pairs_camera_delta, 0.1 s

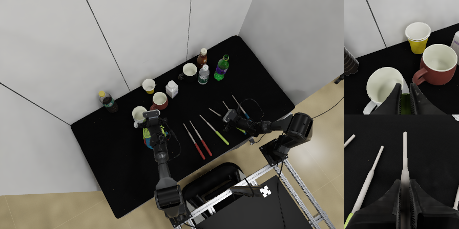R 280 13 1338, -59 -26 76, 58 -80 18, 8. L -112 2 1220, -25 -54 81, 97 -18 18, 9. Camera 1362, -1 -29 -96

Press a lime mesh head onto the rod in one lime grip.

R: position x=-9 y=-5 z=-20 rotation rx=+6.1 ry=-2.4 rz=-12.0 grip=-8 | L: position x=+41 y=-34 z=-10 rotation rx=+7.6 ry=-3.9 rz=+21.5 grip=-9
